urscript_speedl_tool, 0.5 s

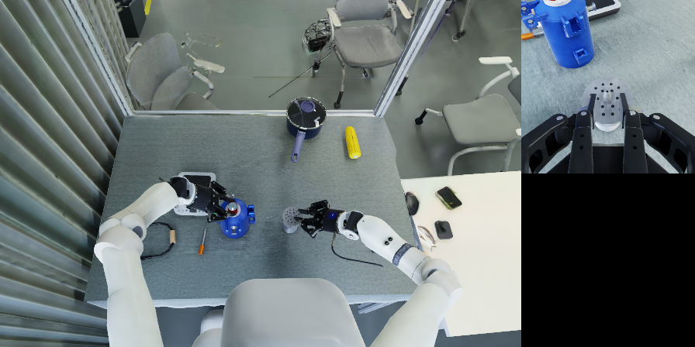R 151 1071 419, -70 61 38, 47 0 88, 29. L -82 1043 435, 71 71 5, 6 1 -100, 47. Camera 1211, 1 88 48, 100 -1 0

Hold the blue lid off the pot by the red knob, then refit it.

speedl(in_tool([0.000, 0.000, 0.000, 0.00, 0.00, 0.00]), a=5) # right
rq_move(172) # right
speedl(in_tool([0.000, 0.013, -0.077, 0.23, 0.05, 0.11]), a=5) # left
rq_move(120) # left
